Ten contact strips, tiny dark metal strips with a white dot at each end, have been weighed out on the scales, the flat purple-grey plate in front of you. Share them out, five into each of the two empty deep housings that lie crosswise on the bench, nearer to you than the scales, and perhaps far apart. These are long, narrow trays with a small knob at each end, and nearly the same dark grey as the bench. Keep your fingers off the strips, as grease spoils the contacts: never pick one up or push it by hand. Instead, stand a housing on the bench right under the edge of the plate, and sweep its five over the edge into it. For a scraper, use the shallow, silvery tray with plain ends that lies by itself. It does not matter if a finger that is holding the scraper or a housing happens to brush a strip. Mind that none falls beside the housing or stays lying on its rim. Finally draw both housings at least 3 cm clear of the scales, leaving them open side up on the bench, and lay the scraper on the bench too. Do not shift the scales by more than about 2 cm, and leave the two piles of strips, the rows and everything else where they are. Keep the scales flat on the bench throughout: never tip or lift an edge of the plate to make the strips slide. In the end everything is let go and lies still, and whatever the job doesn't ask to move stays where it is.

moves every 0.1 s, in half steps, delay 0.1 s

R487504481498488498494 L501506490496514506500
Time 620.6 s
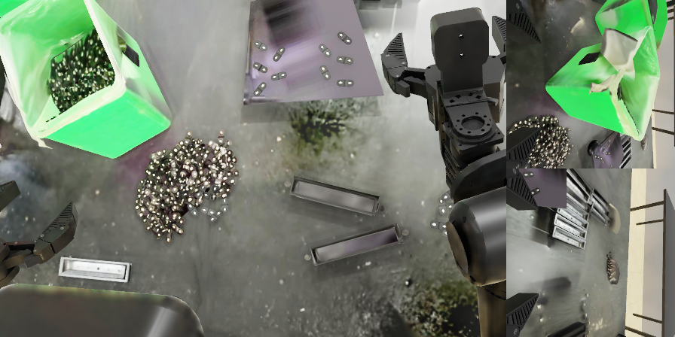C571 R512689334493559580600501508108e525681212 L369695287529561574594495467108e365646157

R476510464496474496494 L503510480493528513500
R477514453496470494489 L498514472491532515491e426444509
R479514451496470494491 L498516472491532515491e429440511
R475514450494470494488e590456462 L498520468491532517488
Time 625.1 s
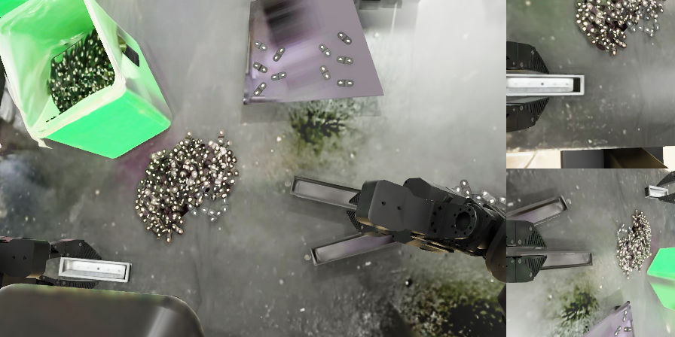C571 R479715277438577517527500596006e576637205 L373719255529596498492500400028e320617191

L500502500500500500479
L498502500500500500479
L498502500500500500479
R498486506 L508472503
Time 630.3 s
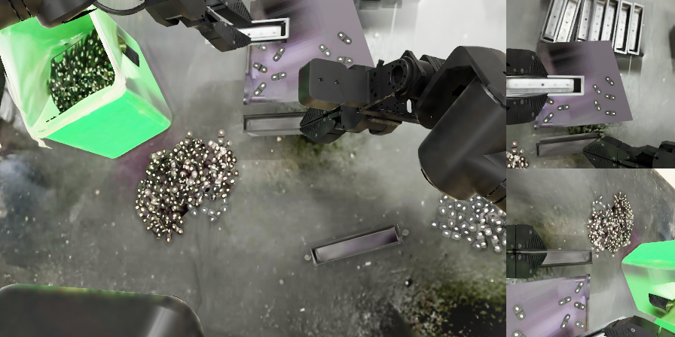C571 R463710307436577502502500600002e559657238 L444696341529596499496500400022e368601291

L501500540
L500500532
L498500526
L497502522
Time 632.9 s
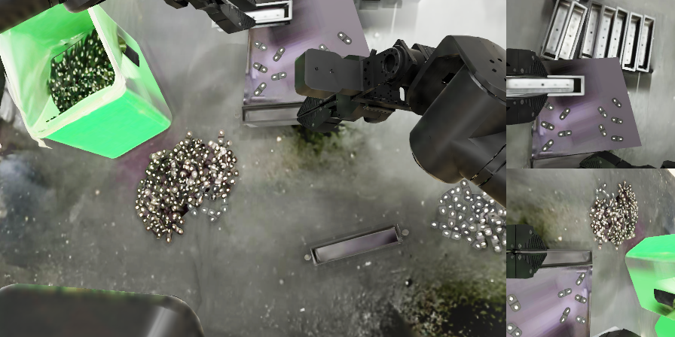C571 R461715313436577501501499600002e555659241 L443704351529596500498500400022e374608294

R498502502 L500508496
R498502502 L500508496
R498502502 L500510496
R498502504 L500512496
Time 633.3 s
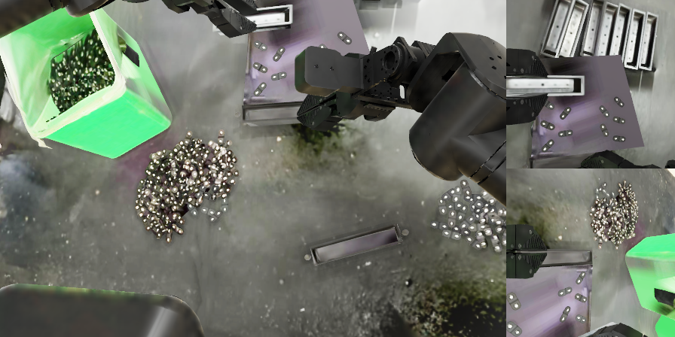C571 R461715313436577501501500600002e554659242 L443706350529596500498500400022e374609294

R498502504 L498512496
R498502506 L498508496
R498502506 L498504498
R498502506
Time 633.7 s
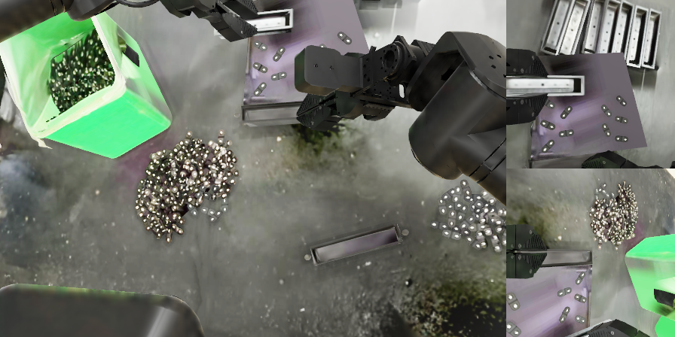C571 R461715313436577500501500600002e554659242 L443708349529596499498500400022e374610294

R500502506
R500502506
R500502506
R500502506
R500502506
R500502506
R500502506 L502504500
R500502506 L502508500
R500502506 L500510500
R500502506 L498508502
R500502506 L500508502
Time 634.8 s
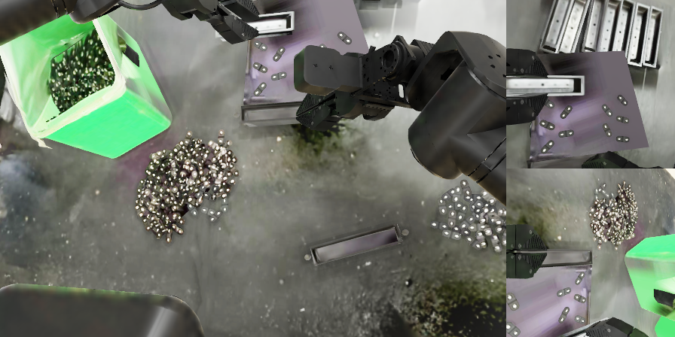C571 R461715313436577500500500600002e554659242 L443710349529596499498500400022e374611294

R500502506 L500508502
R500502506 L500500500
R500502506 L500500500
R500502506
R500502506
R500502506
R501500508
R501500508
R501500508
R501500508
R501502508
R501502508
R501500508
R501500508
R501500508
R500502506500508500499
R500502502500514500499
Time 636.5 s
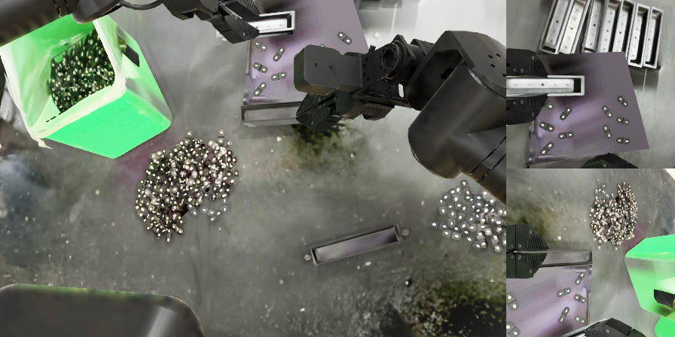C571 R461715313436576500501500600002e554659242 L443710349529596500498500400022e374611294

R500502502500510500499
hold
hold
hold
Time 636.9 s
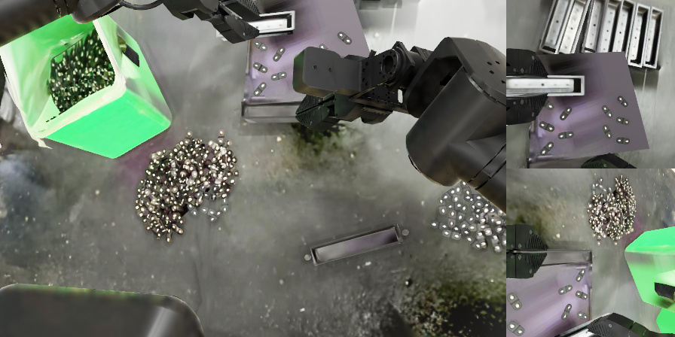C571 R461715313436576504506500600002e554659241 L443710349529596500498500400022e373611294

L499500478
L499500454
L500500438
L502500436
L502500442
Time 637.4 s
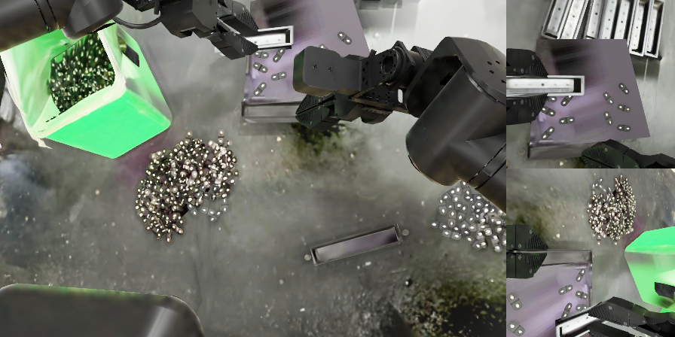C571 R461715313436576504506500600002e554660241 L443710343529596500499500400022e369609293

L500500500500500500490
L500500500500500500490
L495500514506494500490
L497500492
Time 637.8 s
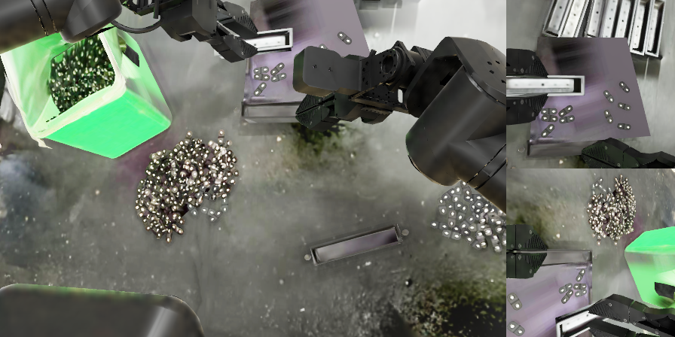C571 R461715313436576504506500600002e554660241 L442710342529596502500502400022e368609292

L502500496
L502500496
L502500496
L503500492
L503500488498502500490
L505500484
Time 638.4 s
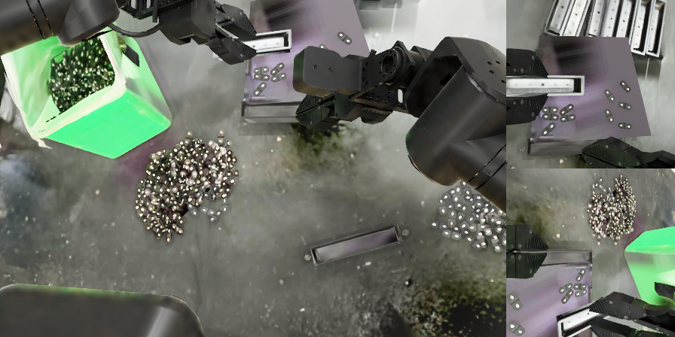C571 R461715313436576504506500600002e554660241 L442710341529596502501502400022e367609292

L503500486498504500490
L505500486
L503500488498502498490
L505498486
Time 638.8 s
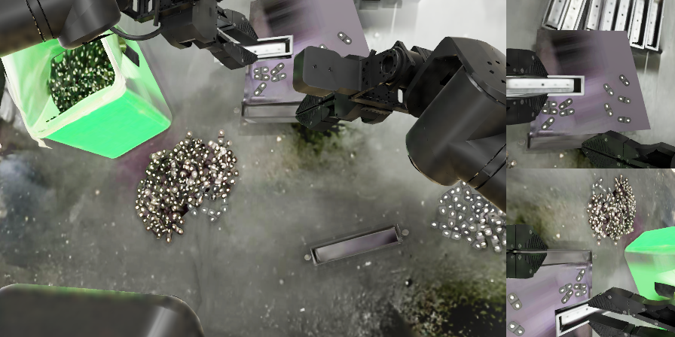C571 R461715313436576504506500600002e554660241 L442710339529596501499501400022e367609292

L503498488498502498490
L503498488
L503500488
L503500486
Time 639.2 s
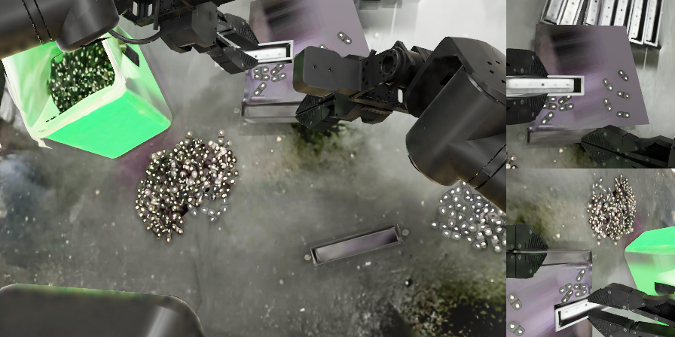C571 R461715313436576504506500600002e554660241 L443710337530596500499500400022e366609292

L503498486
L501498486
L501500488
L501500486
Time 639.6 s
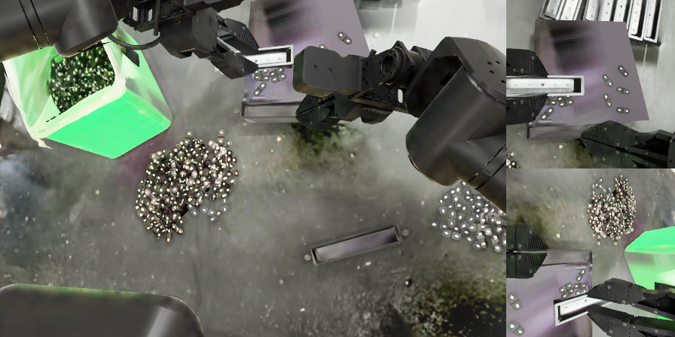C571 R461715313436576504506500600002e554660241 L443710335530596500499500400022e365608291

L503498488
L503498486
L501500486
L501498486
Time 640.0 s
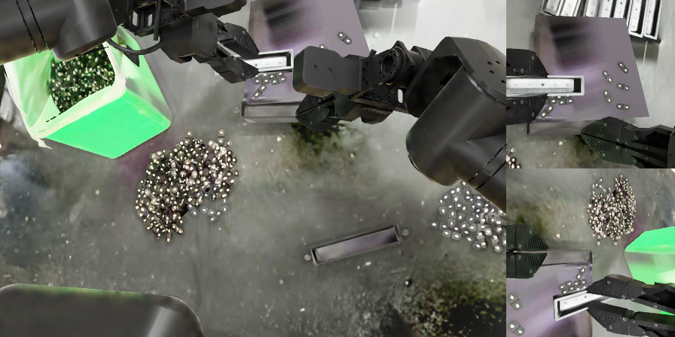C571 R461715313436576504506500600002e554660241 L443710333530596500499500400022e364608291

L501498488
L503498488
L503498486
L503498486
